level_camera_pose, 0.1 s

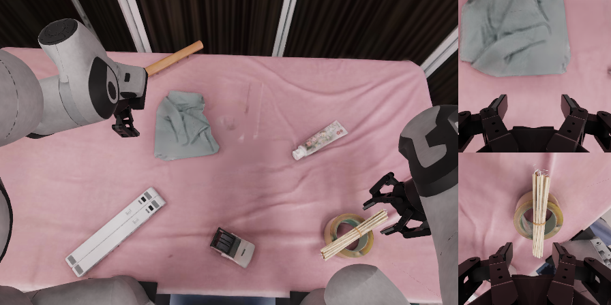R 337 689 115, -34 92 -20, 51 1 -86, 52. L -233 747 378, 14 99 0, -1 0 -100, 70. Camera 853, 1 93 36, 100 -1 0
R584672279466592480551501414052 L442687344514599500499500400070

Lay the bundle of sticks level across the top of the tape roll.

R585671280465591480551501414052
